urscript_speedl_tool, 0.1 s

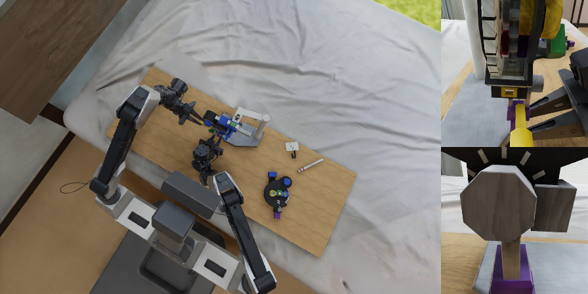R -7 1168 325, 43 38 82, 90 -6 -44, 24. L -86 1101 372, 77 50 -41, -47 -1 -89, 15. Camera 1229, 0 97 23, 100 0 0

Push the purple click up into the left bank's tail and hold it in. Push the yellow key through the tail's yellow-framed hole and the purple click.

speedl(in_tool([0.003, 0.007, 0.008, 0.00, 0.00, 0.00]), a=5) # right
rq_move(255) # right
speedl(in_tool([0.000, 0.000, 0.000, 0.00, 0.00, 0.00]), a=5) # left
rq_move(255) # left
